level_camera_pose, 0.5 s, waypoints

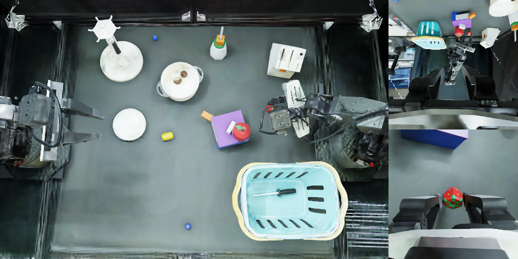R 238 801 233, -47 85 24, -27 -40 88, 26. L -199 560 126, 89 45 -1, 0 0 100, 31. Camera 850, 0 98 21, 100 0 0
R559700308453585524473460588026 L450640281589545499500500600031

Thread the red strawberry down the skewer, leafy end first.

R545700318432565535530481594000 L450640281589545500500500600031
